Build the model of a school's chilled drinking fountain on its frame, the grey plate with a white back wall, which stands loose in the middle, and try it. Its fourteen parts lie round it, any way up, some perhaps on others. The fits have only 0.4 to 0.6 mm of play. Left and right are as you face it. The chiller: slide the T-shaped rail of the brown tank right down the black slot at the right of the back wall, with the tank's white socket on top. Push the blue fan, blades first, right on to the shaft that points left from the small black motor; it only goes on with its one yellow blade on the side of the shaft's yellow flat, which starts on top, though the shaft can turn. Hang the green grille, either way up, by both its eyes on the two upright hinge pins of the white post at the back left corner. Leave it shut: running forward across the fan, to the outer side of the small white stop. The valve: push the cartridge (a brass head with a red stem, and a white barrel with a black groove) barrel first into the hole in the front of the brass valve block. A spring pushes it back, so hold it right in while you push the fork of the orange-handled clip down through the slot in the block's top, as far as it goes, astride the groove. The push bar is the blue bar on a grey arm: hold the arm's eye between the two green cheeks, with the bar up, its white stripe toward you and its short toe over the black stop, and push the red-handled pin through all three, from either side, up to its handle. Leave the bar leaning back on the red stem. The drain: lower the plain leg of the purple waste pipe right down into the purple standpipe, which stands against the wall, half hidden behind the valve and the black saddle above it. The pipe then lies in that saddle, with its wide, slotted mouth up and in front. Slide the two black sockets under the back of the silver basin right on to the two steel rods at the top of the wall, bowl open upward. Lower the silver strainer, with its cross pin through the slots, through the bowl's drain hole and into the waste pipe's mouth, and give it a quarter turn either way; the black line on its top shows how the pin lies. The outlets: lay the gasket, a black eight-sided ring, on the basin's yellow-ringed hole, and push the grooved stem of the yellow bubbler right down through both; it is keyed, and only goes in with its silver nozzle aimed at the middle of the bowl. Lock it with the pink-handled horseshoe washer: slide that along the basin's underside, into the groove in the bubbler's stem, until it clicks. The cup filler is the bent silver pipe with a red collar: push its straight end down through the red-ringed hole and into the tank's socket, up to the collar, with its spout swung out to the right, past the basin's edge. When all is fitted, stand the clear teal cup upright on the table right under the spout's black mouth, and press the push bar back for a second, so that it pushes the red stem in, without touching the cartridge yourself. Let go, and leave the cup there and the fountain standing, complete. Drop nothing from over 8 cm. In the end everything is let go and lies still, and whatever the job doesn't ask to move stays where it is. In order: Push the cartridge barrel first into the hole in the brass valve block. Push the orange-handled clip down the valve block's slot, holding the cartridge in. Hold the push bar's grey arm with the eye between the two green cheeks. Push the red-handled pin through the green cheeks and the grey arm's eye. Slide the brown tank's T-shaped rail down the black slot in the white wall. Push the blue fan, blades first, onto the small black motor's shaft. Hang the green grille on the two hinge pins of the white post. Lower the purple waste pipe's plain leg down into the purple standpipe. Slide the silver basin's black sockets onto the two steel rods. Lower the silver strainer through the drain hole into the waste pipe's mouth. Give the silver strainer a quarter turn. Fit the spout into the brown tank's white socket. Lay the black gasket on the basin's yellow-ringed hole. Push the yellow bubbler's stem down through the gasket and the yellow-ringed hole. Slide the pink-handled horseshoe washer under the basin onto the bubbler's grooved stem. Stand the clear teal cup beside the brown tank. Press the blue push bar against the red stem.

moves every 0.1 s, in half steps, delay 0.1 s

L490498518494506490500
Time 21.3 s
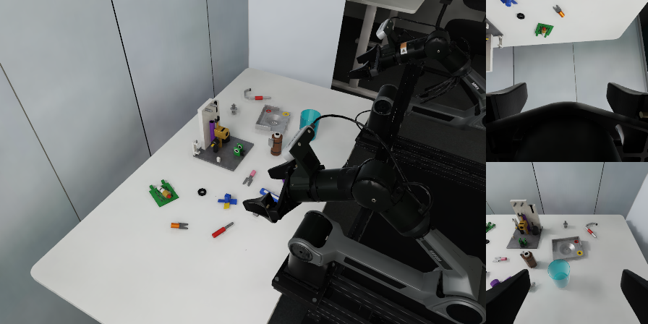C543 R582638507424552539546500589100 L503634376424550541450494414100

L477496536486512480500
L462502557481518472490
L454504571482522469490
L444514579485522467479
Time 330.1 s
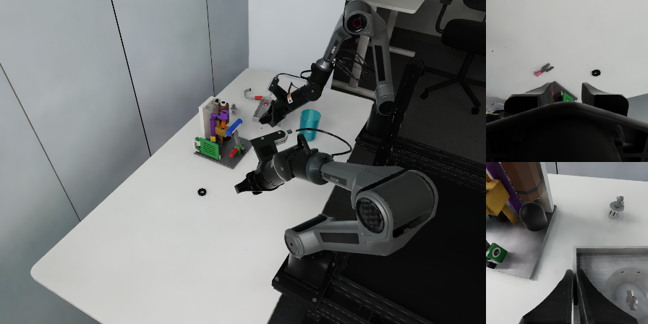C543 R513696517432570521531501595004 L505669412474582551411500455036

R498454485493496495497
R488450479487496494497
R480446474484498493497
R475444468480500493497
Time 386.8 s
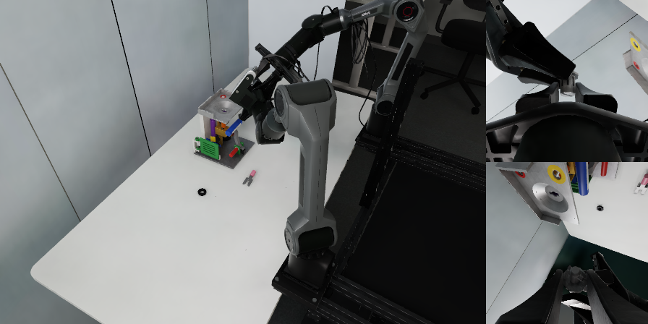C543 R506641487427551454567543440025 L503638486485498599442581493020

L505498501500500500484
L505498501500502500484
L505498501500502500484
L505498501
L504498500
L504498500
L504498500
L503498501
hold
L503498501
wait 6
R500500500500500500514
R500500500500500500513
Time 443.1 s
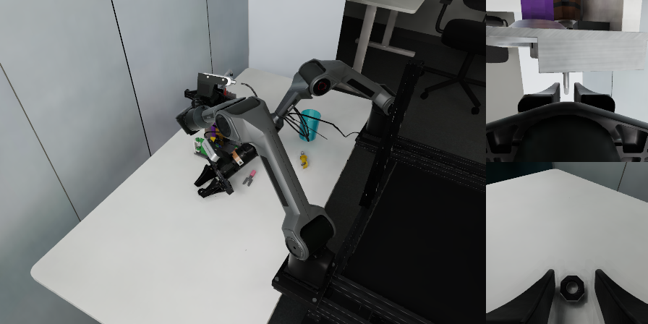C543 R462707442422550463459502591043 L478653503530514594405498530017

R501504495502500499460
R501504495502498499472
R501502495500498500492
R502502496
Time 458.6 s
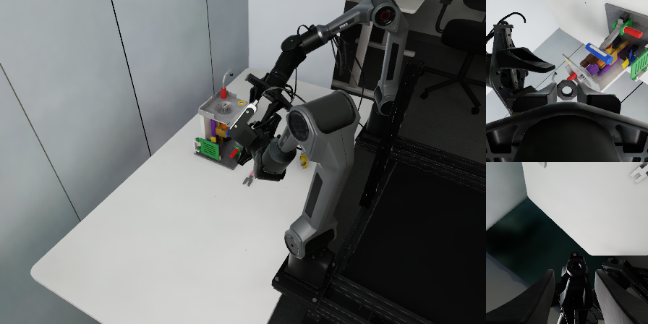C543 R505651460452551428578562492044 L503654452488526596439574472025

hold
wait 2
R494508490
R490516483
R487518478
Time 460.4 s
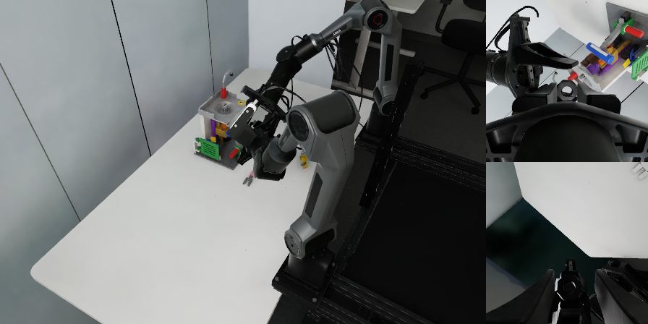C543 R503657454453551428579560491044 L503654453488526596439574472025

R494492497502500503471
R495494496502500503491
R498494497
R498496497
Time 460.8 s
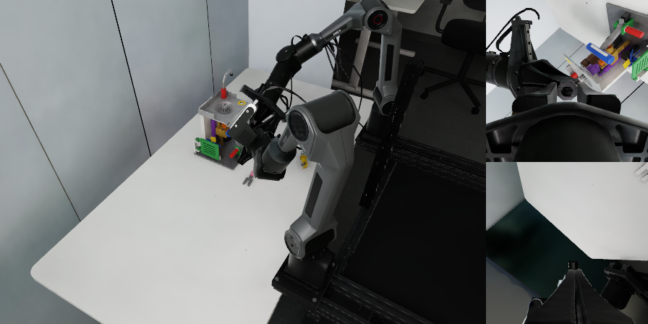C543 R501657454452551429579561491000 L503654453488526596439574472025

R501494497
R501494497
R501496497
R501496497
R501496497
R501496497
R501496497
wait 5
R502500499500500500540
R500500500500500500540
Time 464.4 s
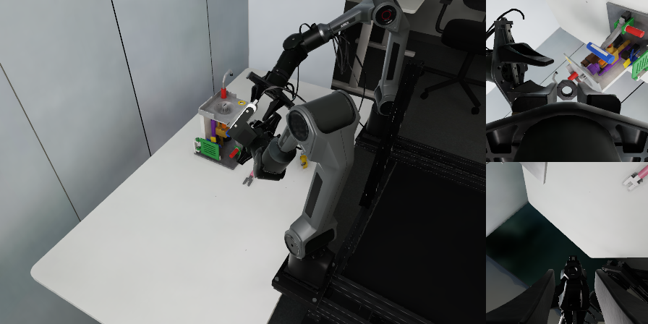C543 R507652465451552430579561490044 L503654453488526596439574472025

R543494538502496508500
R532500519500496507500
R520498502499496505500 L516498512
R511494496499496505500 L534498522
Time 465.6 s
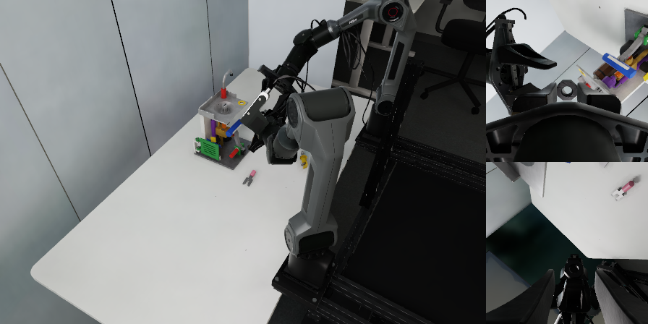C543 R514652472449550431576565491044 L511654465488526596439574472025

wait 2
R492506491499500498500
R487512482498500497500
R483516480
R484516484
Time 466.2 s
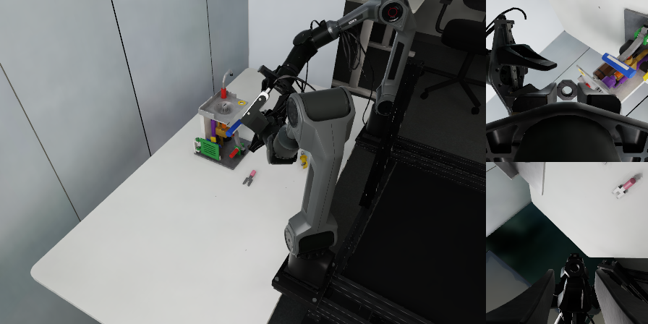C543 R513651471449550430576564490044 L511654465488526596439574472025

R483514487
R481514488
R481514488
R483512491
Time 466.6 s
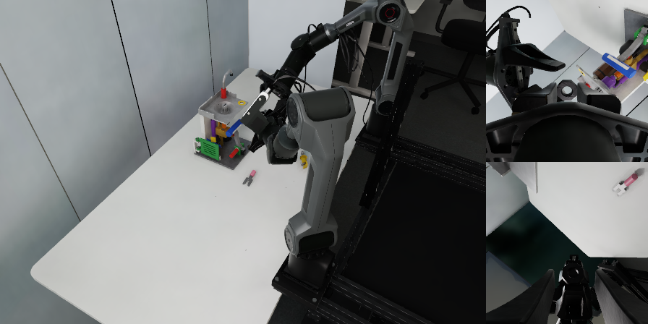C543 R512654468450550429577563490044 L511654465488526596439574472025

R483510491
R482510490
R483508491
R485506495
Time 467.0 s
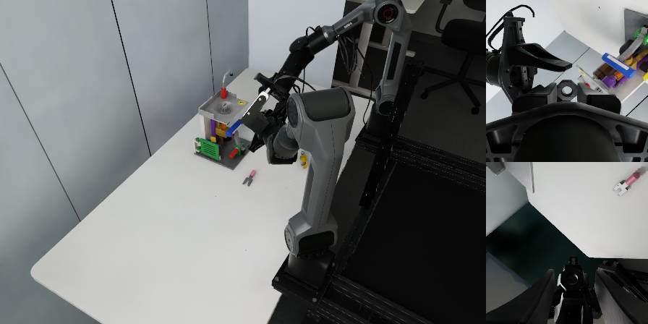C543 R511655467450550429577563490044 L511654465488526596439574472025

R487504498
R488502500503500501460
R490502499503500501460
R490502499503500501471
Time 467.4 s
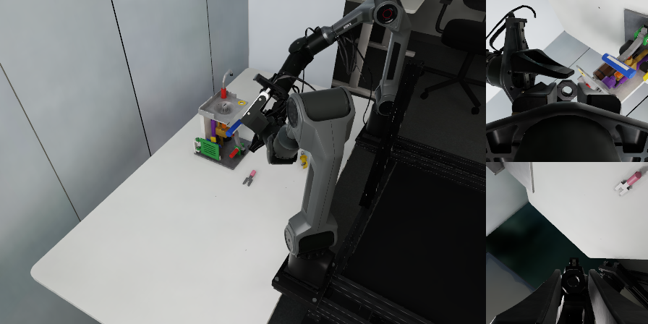C543 R510655467450550430577563490027 L511654465488526596439574472025

R493504500502500499476
R495504499502500499476
R497504499502500499476
L503498501
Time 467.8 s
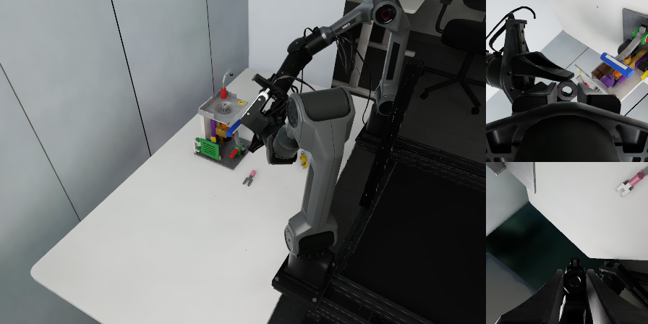C543 R510655466450550429577563490025 L510654465487527595439574471025

L504498502
L504498502
L504498502
L504496502
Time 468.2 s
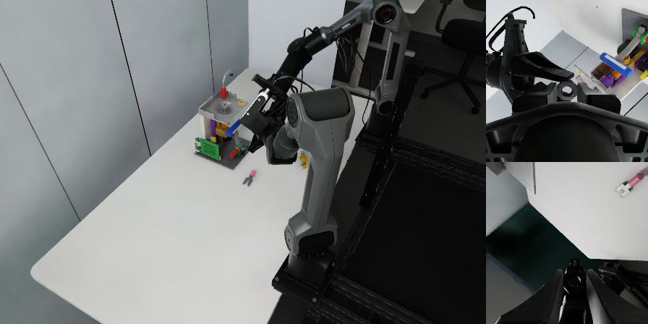C543 R510655466450550430577563490025 L510655465487527595439574471025

L503496501
L503496501
L503496501
L503496501
L503496501
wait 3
L501498502500500500514
L500500500500500500513
L500500500500500500510
R500496500 L495502499
R500496500 L494502497
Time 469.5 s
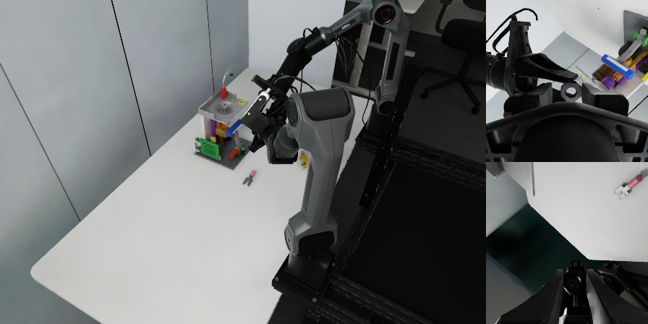C543 R509656467450551430577563490025 L511654465488527596439574471037

R500496500 L494502497
R500496500 L495502499
L495502499
L495502499
L495502499
L495502499
L496502498
L496502498
L497502499
hold
R512496505512494500490 L501498486
R519492509524490502490 L503494470
R525496532544486504490 L504492456
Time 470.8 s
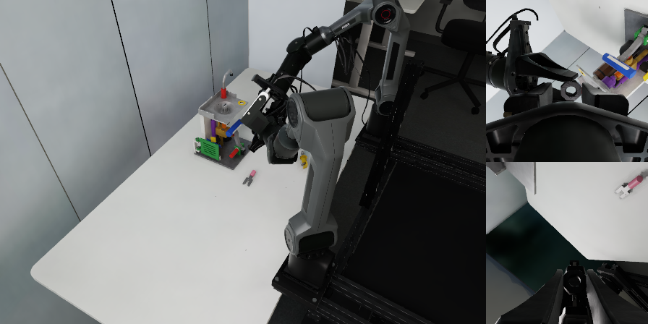C543 R510656467451553430577564494025 L511653465488526596439574472037

R526500552561486509490 L506496448
R516508574571490514490 L508502454
R507510587576492518490 L507506464
R495506595576494523490 L506510478
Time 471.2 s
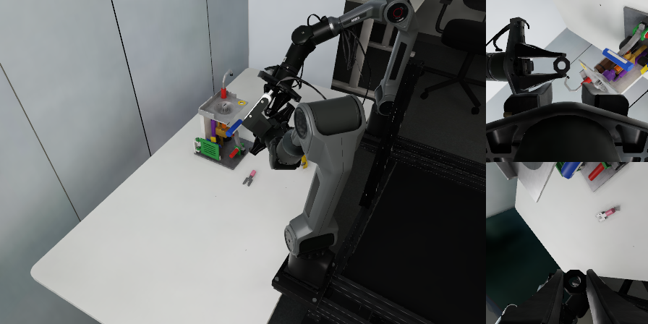C543 R515656474455570445574564521025 L512650458487524596439574473037

R485500601578494526490 L502512487
R477490599575492530490 L502512492
R469482597575492533490 L500512493
R464474588572488537490 L500512493
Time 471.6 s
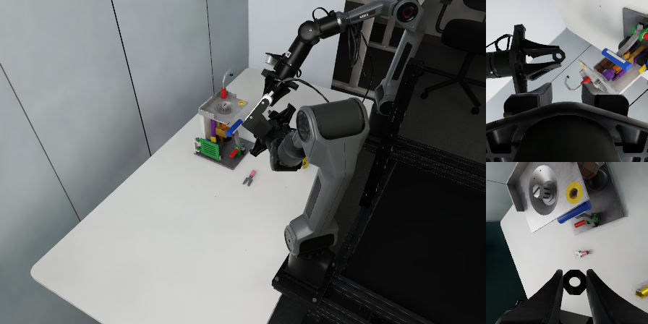C543 R514657489449581473564557551025 L512650457487524596439574473037

R461468583572484539490 L500514493
R461466572572480539490 L501510495
R460464558571476538490 L502506496
R457462541569470539490 L501504497
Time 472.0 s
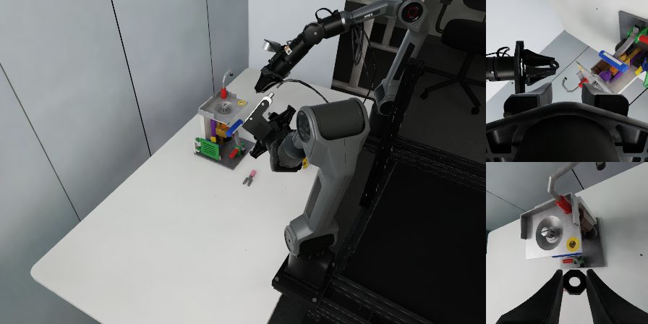C543 R508654502435576498548543576025 L512651456488526596439574472037

R454462529568466537490
R454468513563464537490
R455476498558462536490
R459496485546464531490
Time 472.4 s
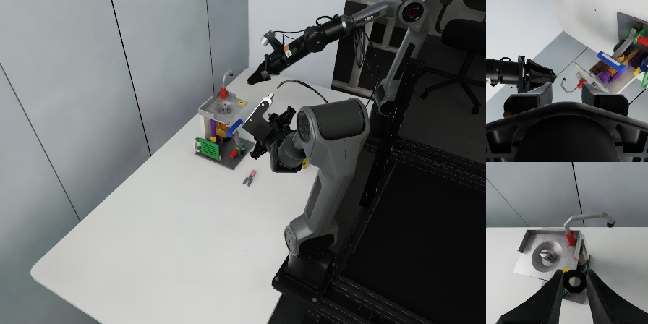C543 R501650507422562509527520594025 L512652456488527596439574471037

R463510476538466526490
R471526475528472521490
R477536476521476516490
R484538481512484512490
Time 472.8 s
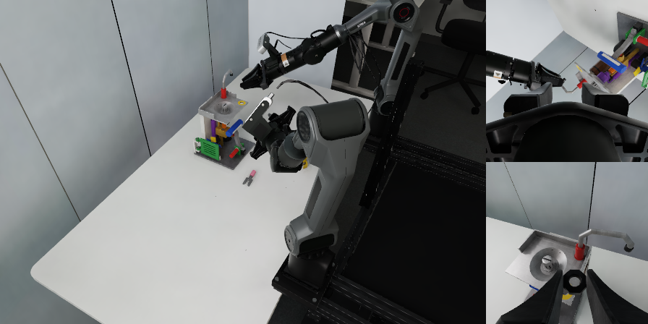C543 R496653505414551507510503599025 L512652456488527596439574471037

R489538485506488510490
R494530490504492507490
R496524489501494506490
R497518490501494506490
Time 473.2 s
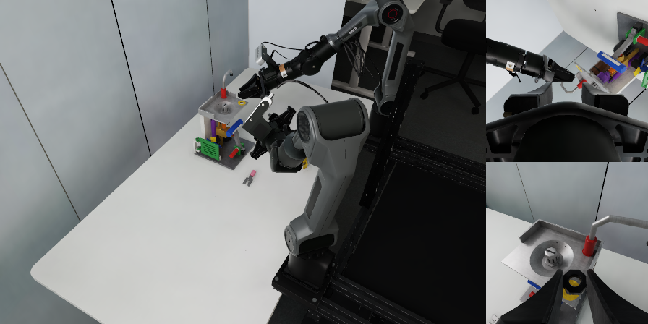C543 R494660503413549503504500600025 L512652456488527596439574471037

R498516489501496506490
R499508491501496506490
R499502494501498506490
R498496497
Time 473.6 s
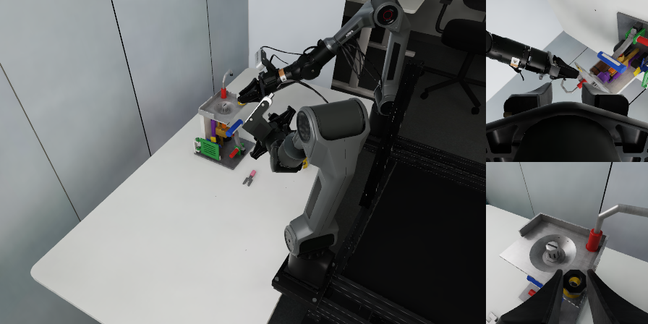C543 R494663502413549502502499600025 L512652456488527596439574471037

R500496496
R500496496
R500496496
R500496496
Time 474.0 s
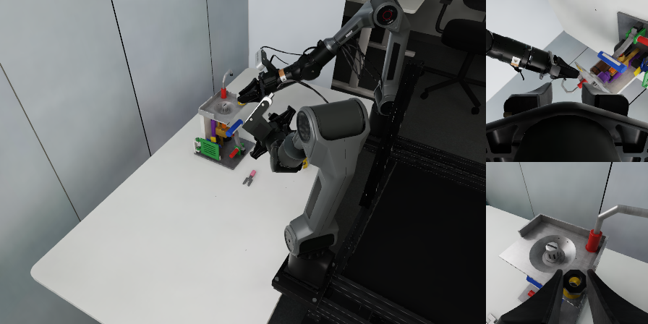C543 R494663503412548502502499600025 L512652456488527596439574471037

hold
hold
hold
hold
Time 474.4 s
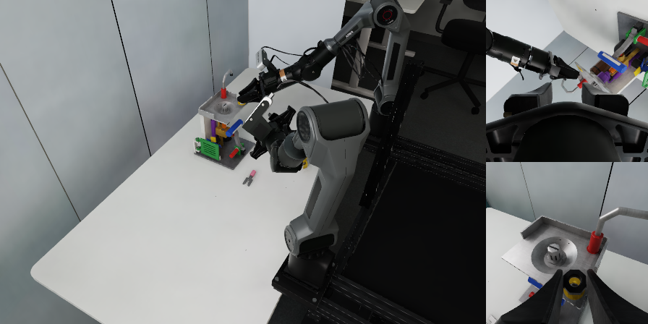C543 R494662502411546502502499600025 L512652456488527596439574471037

R502506499501500497490
R503512501
R503516501500500496490
R501518502
R501510502
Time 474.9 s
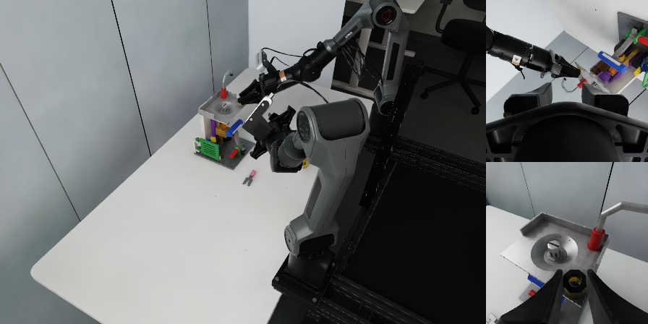C543 R494664502412548502501499600025 L512652456488527596439574471037

R501506502
R501502502500500500514
R499500503500500500510
R499500503500500500507
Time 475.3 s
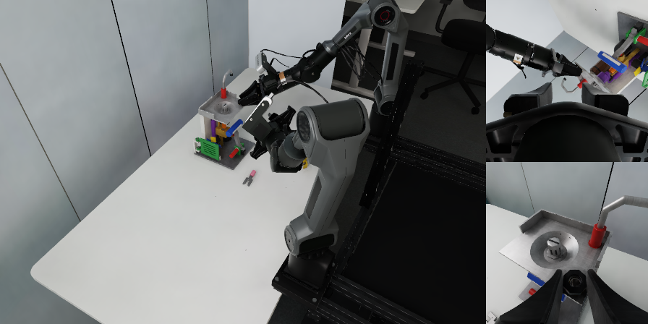C543 R494665502412548501501499600030 L512652456488527596439574471037

hold
hold
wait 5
R511494498 L516518512490506506500
R522488499 L529538522477514511500
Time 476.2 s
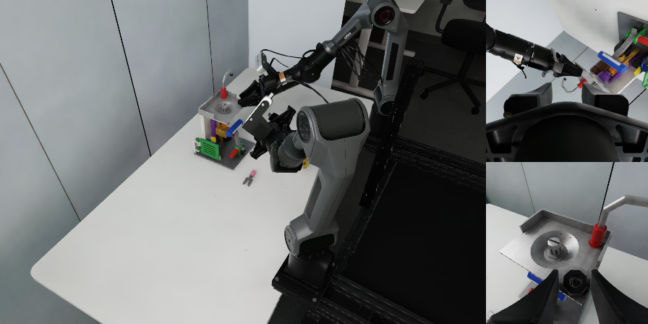C543 R495665502412548501501499600034 L512652456488527596439574471037

R534482499 L554562524463524519500
R539478500 L571578523454530525500
R535482500 L588590511447538529500
R529488502 L593594501445540530500
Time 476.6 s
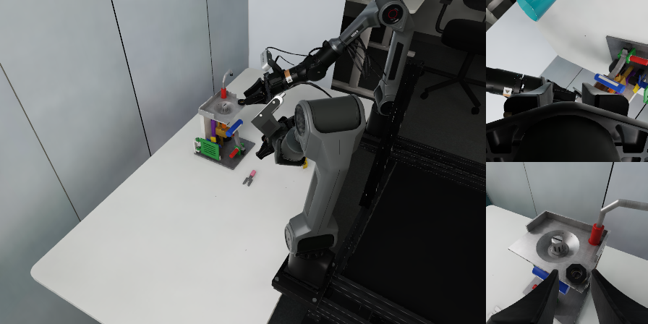C543 R499662501412547501501500600034 L521661459497544590428562468037

R518494503 L590590491448542530495
R511498503 L588586488451544531495
R508500502 L575576493455540531495
R508502502 L566568498458538531500
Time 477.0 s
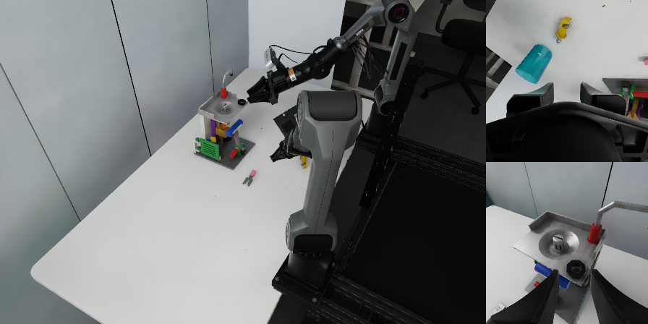C543 R501661501412547501501500600034 L536675458508567574413540472032

R506502503 L553558508463534531500
R506500503 L544550516465530527500
R504500502 L532540527470524524500
R504500502 L526534536472520523500
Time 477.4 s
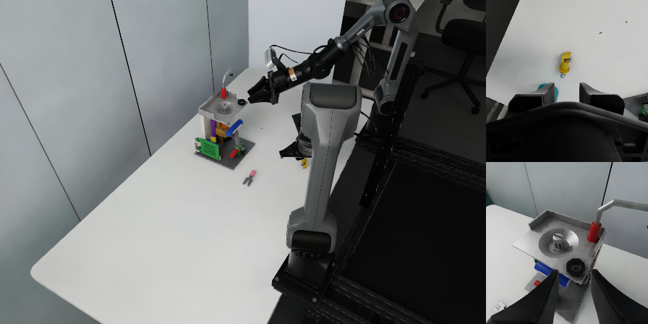C543 R501661501412548501501500600034 L544685460509582557403521485030

L519530544475516521500
L515526549477514520500
L508524553480512517500
L505522555481510516500
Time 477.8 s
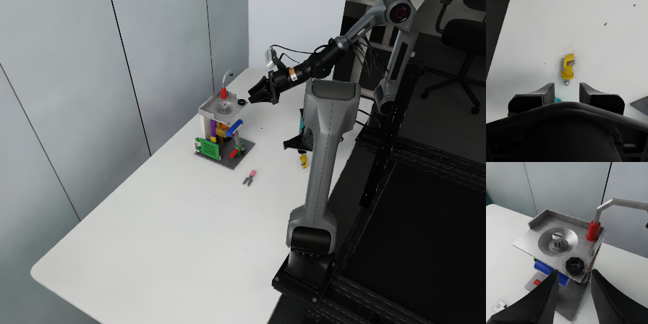C543 R502661501412548501501499600034 L547689468504589546401509492030

L502522555484508512500
L501522553484506509500
L499526547487502505500
L498530540489502504500
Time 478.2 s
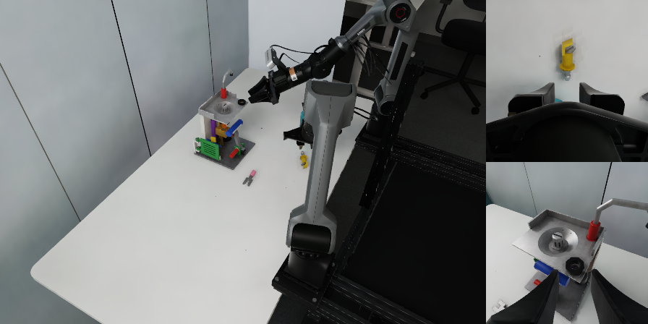C543 R502661501412548501501499600034 L548693478500592540400501497030

L498530524490500503500
L496526514493498500500
L499514505
L499506503
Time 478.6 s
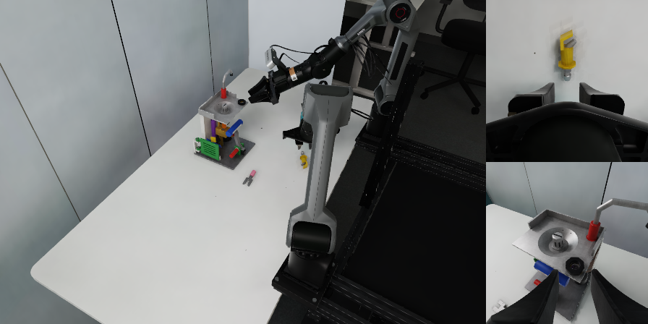C543 R502661501412548501501499600034 L547698483499593536400499498030

hold
hold
hold
hold
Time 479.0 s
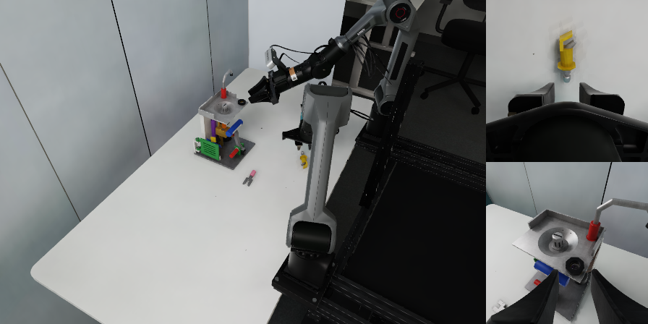C543 R502661501412548501501499600034 L547699483499593536400500498030

hold
hold
hold
hold
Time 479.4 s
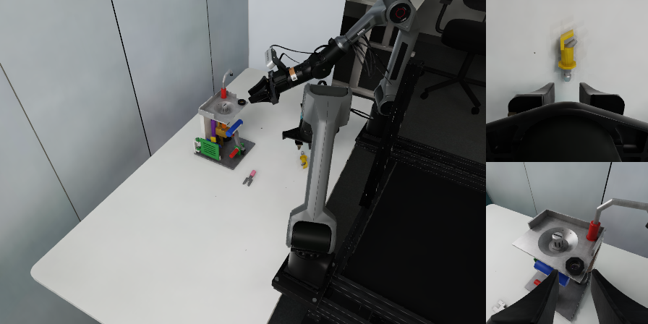C543 R502661501412548501501499600034 L547699483499594535400500497030

hold
hold
L499514503
L500526504
L501532506
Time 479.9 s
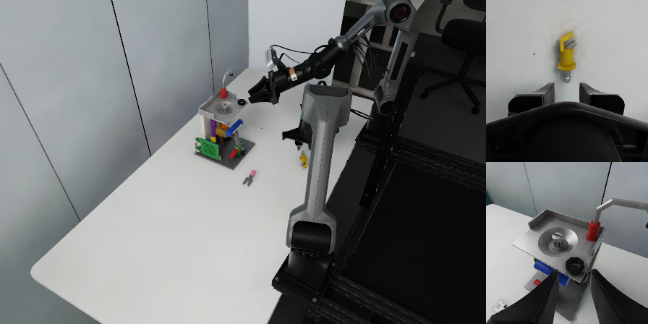C543 R502661501412548501501499600034 L547700483499594534400500497030

L502526511503502501500
L501518513
L501514513
L501512513
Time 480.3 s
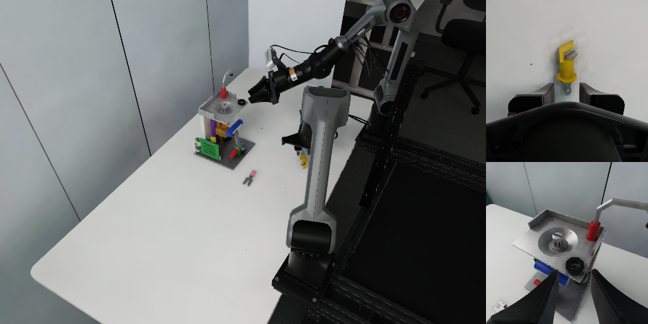C543 R502661501412548501501499600034 L547705482499594533400500497030

L501510513
L501510513
L500510512
L500508512
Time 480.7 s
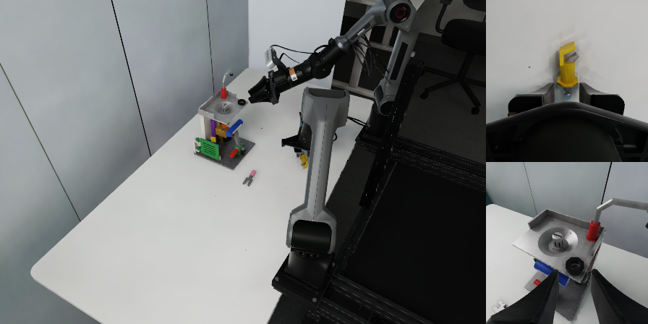C543 R502661501412548501501499600034 L548708483499594533400500497030

L499504510
L501500509
L501496509504502500470
L501496509504502500470
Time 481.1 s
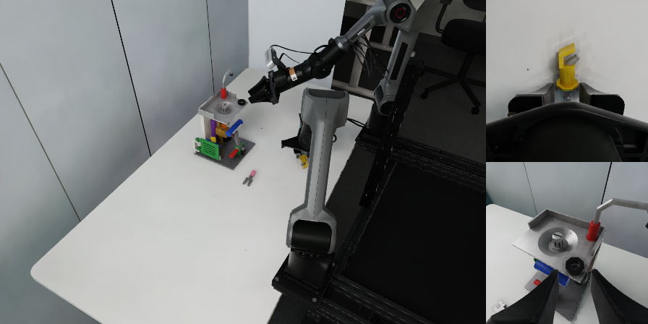C543 R502661501412548501501499600034 L547709483499594533400500497023

L501496509504502500484
L501498506503502501491
L500498504503500501491
L501498502503500501491
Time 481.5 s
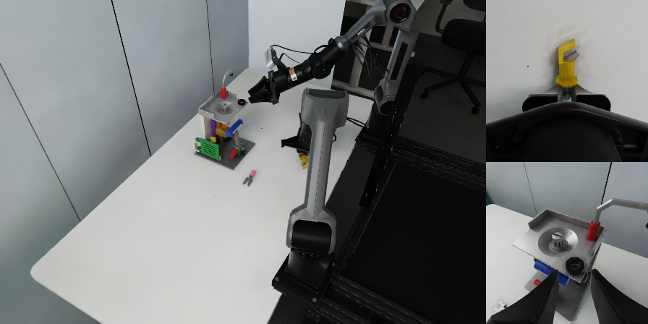C543 R502661501412548501501499600034 L547709484499594534400500497010

hold
hold
L500502496
L500502496
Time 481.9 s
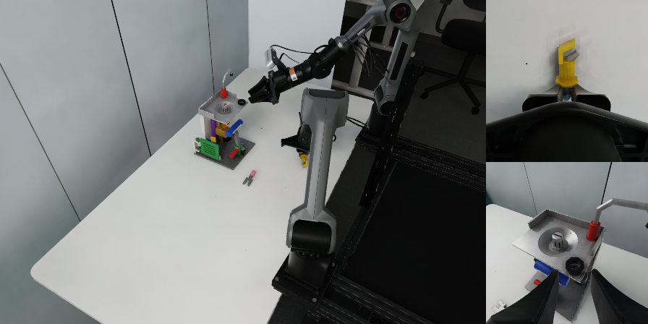C543 R502661501412548501501499600034 L547708485499593536400500498010

L500502496
hold
hold
hold
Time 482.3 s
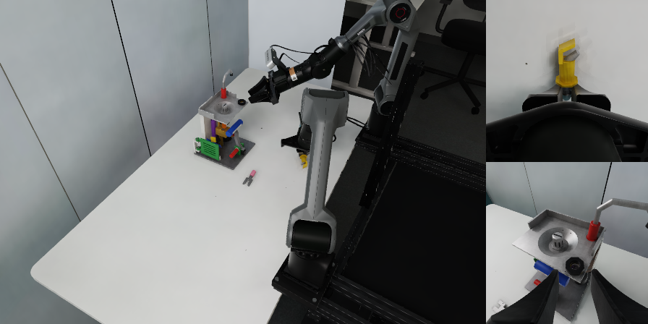C543 R502661501412548501501499600034 L547708485499593536400500497010

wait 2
L498482501
L498464504501502502491
L493460495500500500491
L489464490497500499491
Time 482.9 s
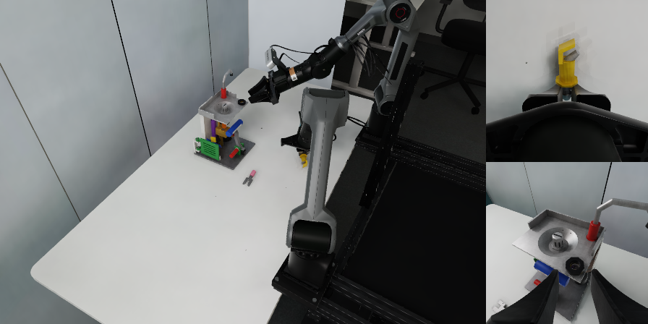C543 R502661501412548501501499600034 L547706485499593536400500498010

L477474465494492497491
L463480445490486494491
L453478428487476489491
L447476422487468486491
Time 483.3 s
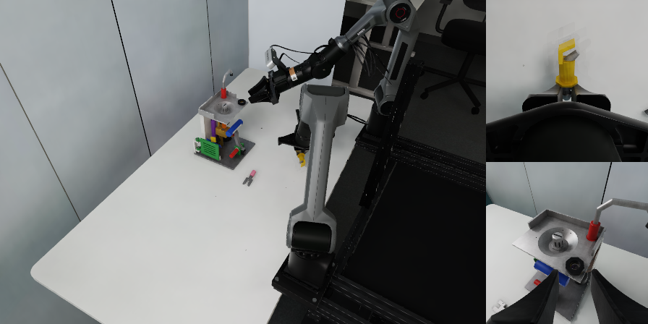C543 R502661501412548501501499600034 L543702479499594533400501494010

L443474415487458482491
L439476408488450479491
L436478410489438477491
L437480416489430474491
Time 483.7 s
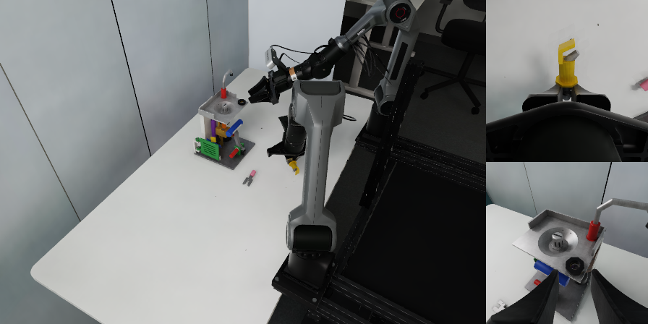C543 R502661501412548501501499600034 L534699466500596527403507475010

L441480435490426471491
L447480450489426469491
L452474470491428468491
L454468481490430467491
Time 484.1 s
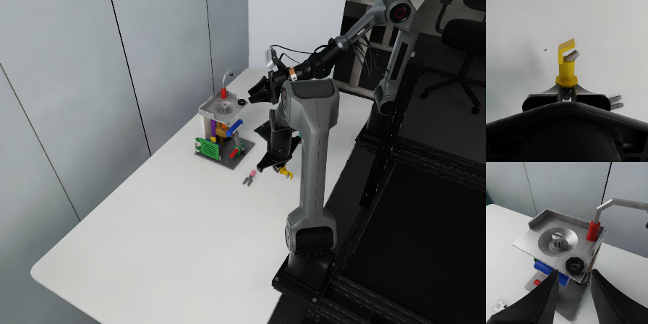C543 R502661501412548501501499600034 L522696453504598521426517435010

L458460488492436467491
L459452496495440471491
L460446498498454476491
L459444494498464480491
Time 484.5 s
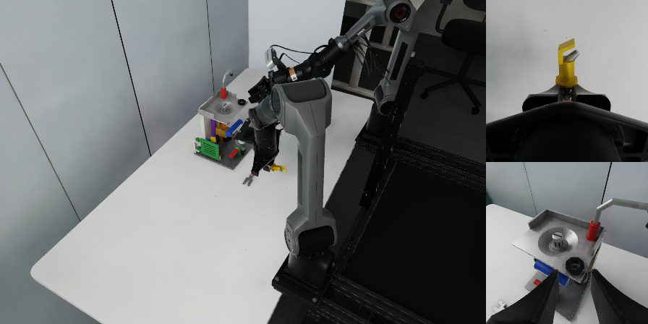C543 R502661501412548501501499600034 L514691450511597519458522412010

L468452493499480487491
L478462494499490491491
R511504487507492500500 L491474501501496495491
R522506471517484502500 L500482504
